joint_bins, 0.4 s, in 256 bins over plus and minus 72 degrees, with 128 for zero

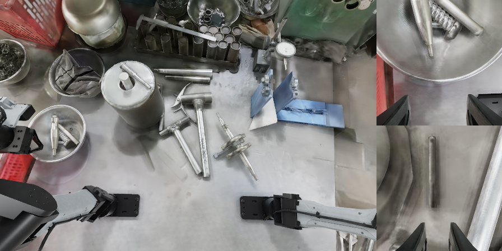R joints -94 111 74 -38 27 77, -106 -660 54, -47 -19 -86, -12 98 -15, 21. L joints 50 86 76 -81 0 51, 163 456 162, -1 -1 -100, -2 -100 1, 50. Camera 53 -2 730, 30 2 -95, 2 -100 -1

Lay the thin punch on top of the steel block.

123 134 124 143 125 123 56 128 128 128 128 128 128 131
